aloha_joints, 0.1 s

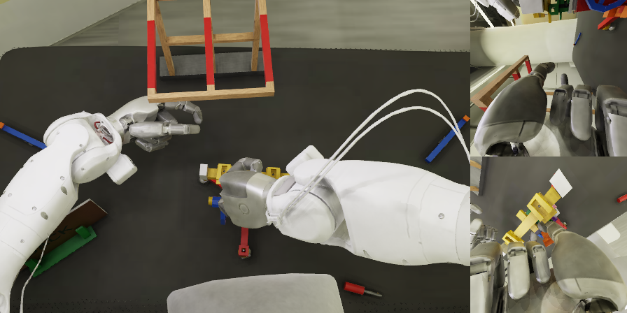R joints 138 -18 -50 116 -118 -7 4, 381 18 212, 52 0 -86, -5 -100 -3, 11, tips -45 -81 193, -43 -98 193, -28 -73 100, -8 -77 94, 10 -85 84. L joints 55 -51 29 81 -29 24 -12, 507 115 198, -17 -98 -13, 76 -5 -65, 25, tips -48 76 193, -47 108 191, -28 77 99, -7 79 94, 11 85 83. Camera 170 35 1015, 32 1 -95, 2 -100 0
[0.961, -0.888, 0.513, 1.408, -0.503, 0.418, -0.213, 0.26, -0.048, 0.076, 0.193, -0.047, 0.108, 0.191, -0.028, 0.077, 0.099, -0.007, 0.079, 0.094, 0.011, 0.085, 0.083, 2.417, -0.316, -0.865, 2.030, -2.065, -0.120, 0.066, 0.12, -0.045, -0.081, 0.193, -0.043, -0.098, 0.193, -0.028, -0.073, 0.100, -0.008, -0.077, 0.094, 0.010, -0.085, 0.084]

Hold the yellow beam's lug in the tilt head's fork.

[0.961, -0.888, 0.513, 1.408, -0.503, 0.418, -0.213, 0.28, -0.048, 0.077, 0.193, -0.047, 0.107, 0.191, -0.028, 0.077, 0.099, -0.007, 0.079, 0.094, 0.011, 0.085, 0.083, 2.416, -0.316, -0.865, 2.029, -2.065, -0.120, 0.066, 0.27, -0.048, -0.076, 0.196, -0.044, -0.103, 0.195, -0.028, -0.073, 0.099, -0.008, -0.077, 0.094, 0.010, -0.085, 0.084]
